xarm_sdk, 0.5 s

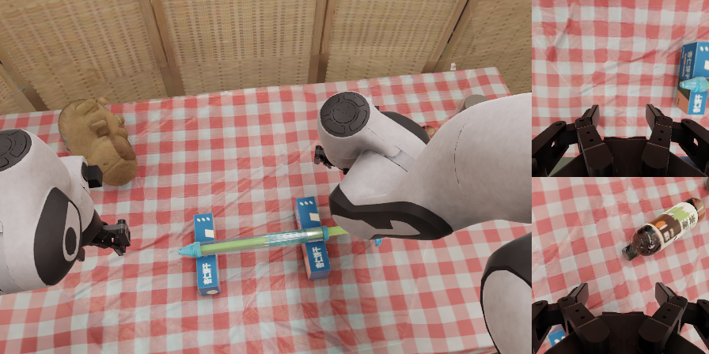R 574 -224 118, 27 -26 -92, -33 -93 17, 85. L 428 274 174, 1 0 -100, 2 -100 0, 60. Camera 131 19 891, 49 -7 -87, -13 -99 0
right.set_servo_cartesian([573.7, -223.9, 118.0, 169.7, -20.0, -15.9])
right.set_gripper_position(849)
left.set_servo_cartesian([428.0, 273.8, 174.3, 180.0, -0.5, 0.9])
left.set_gripper_position(596)

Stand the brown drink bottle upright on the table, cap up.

right.set_servo_cartesian([605.0, -270.9, 111.6, 172.8, -25.1, -43.5])
right.set_gripper_position(848)
left.set_servo_cartesian([427.8, 273.7, 174.4, 179.9, -0.5, 0.9])
left.set_gripper_position(597)
